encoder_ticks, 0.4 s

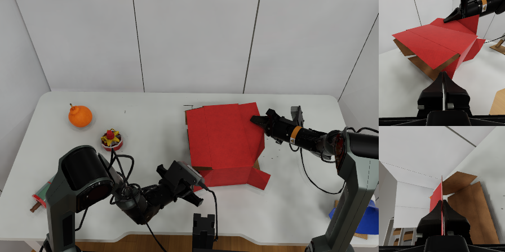R joints -9 112 -50 -71 -60 105, 435 -188 159, 62 74 -27, 4 -37 -93, 3. L joints -55 109 -25 -16 -55 4, 262 3 109, 67 -61 -41, -68 -74 -1, 0. Camera -235 9 980, 62 1 -79, 2 -100 0
1940,3321,1474,1238,1365,3248,3,1427,3293,1761,1866,1423,2095,0

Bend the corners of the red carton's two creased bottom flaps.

1940,3321,1474,1238,1365,3248,0,1509,3279,1803,2000,1372,2064,0
